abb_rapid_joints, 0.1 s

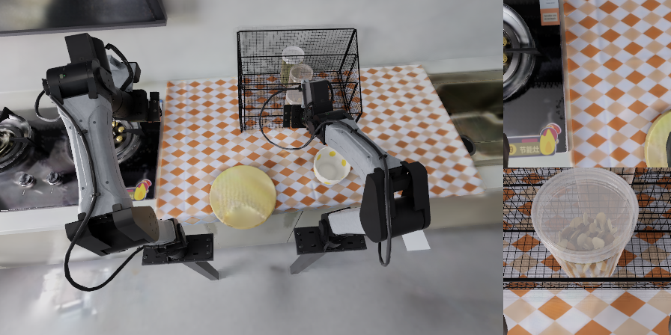R joints 11 75 50 -20 8 10, 366 -180 161, 71 1 -70, -1 -100 -3, 96. L joints 12 77 98 -83 7 12, 279 270 314, 48 -1 -88, -3 -100 0, 98. Camera -167 9 840, 46 -2 -89, -7 -100 -1
T_ROB_R: MoveAbsJ [11.1,75.2,50.1,-20.3,7.7,9.6], vmax, fine, tool0;
T_ROB_R: g_MoveTo 96.5;
T_ROB_L: MoveAbsJ [12.0,77.1,98.2,-83.1,6.7,12.4], vmax, fine, tool0;
T_ROB_L: g_MoveTo 98.2;

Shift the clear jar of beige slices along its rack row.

T_ROB_R: MoveAbsJ [8.3,73.0,47.7,-10.0,1.4,1.3], vmax, fine, tool0;
T_ROB_R: g_MoveTo 97.3;
